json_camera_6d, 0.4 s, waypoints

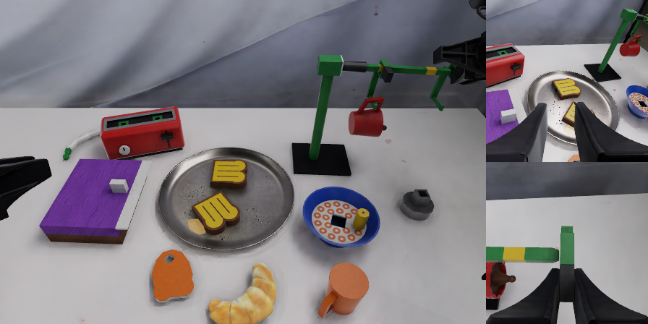R 365 -144 544, 1 11 99, 100 7 -2, 9. L -240 8 367, 52 -32 79, 85 13 -51, 20. Camera 497, -1 -73 -68
{"right": {"position": [0.365, -0.144, 0.544], "rotation": [0.067, -0.992, 0.109, 0.998, 0.065, -0.022], "gripper": 0.009}, "left": {"position": [-0.240, 0.008, 0.367], "rotation": [-0.056, -0.939, -0.338, 0.852, 0.132, -0.507], "gripper": 0.020}}

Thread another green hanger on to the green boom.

{"right": {"position": [0.366, -0.140, 0.545], "rotation": [0.068, -0.991, 0.115, 0.998, 0.065, -0.025], "gripper": 0.000}, "left": {"position": [-0.240, 0.007, 0.368], "rotation": [-0.056, -0.940, -0.338, 0.852, 0.131, -0.506], "gripper": 0.021}}
